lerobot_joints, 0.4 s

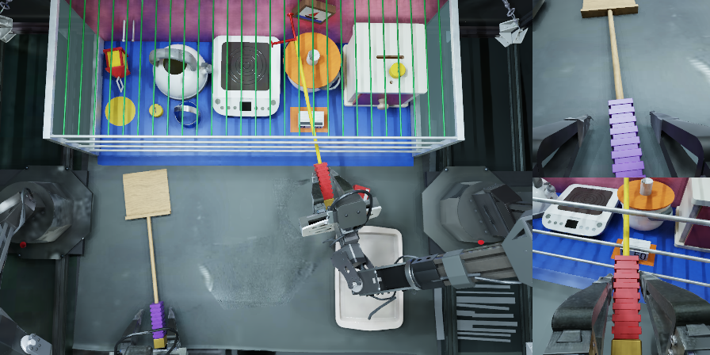R joints 23 10 39 -70 79 140, 73 -131 114, 90 25 -37, 26 -96 0, 23. L joints -56 40 -2 24 101 -154, -220 219 20, 82 4 -57, 3 -100 -3, 53. Camera -1 -7 853, 9 -2 -100, 0 -100 2
{"right_j1.pos": 22.9, "right_j2.pos": 10.3, "right_j3.pos": 38.9, "right_j4.pos": -69.9, "right_j5.pos": 79.1, "right_j6.pos": 140.2, "right_grip.pos": 39, "left_j1.pos": -55.8, "left_j2.pos": 40.2, "left_j3.pos": -2.1, "left_j4.pos": 24.3, "left_j5.pos": 101.0, "left_j6.pos": -153.9, "left_grip.pos": 88}

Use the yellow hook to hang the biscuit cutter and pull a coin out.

{"right_j1.pos": 19.5, "right_j2.pos": 6.8, "right_j3.pos": 39.3, "right_j4.pos": -69.6, "right_j5.pos": 76.1, "right_j6.pos": 136.7, "right_grip.pos": 0, "left_j1.pos": -56.3, "left_j2.pos": 31.2, "left_j3.pos": 0.1, "left_j4.pos": 24.8, "left_j5.pos": 106.2, "left_j6.pos": -152.0, "left_grip.pos": 90}
